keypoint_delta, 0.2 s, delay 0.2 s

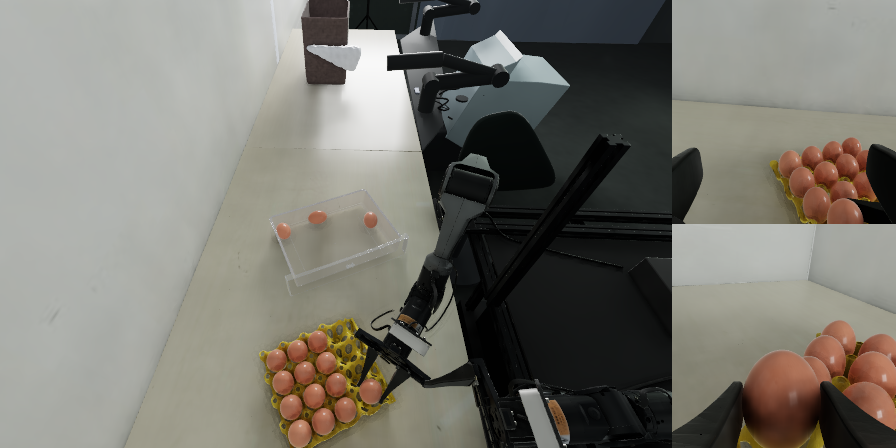R 71 658 167, -58 15 -80, -81 -8 58, 42. L 149 512 83, -99 12 -3, -4 -5 100, 98. Camera 736, 0 75 67, 100 0 0

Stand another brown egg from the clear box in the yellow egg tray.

R499511496490496507507498496 L500500500
